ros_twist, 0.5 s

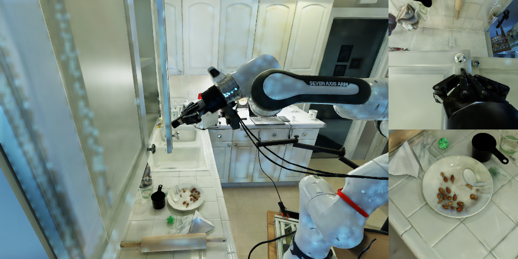R 503 61 566, 78 34 -52, -40 92 -2, 0. Camera 286 568 792, 27 -87 -41, -96 -29 0

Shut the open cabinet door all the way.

twist: {linear: {x: 0.053, y: 0.024, z: 0.000}, angular: {x: 0.00, y: 0.01, z: -0.04}}
gripper: {position: 0.000}
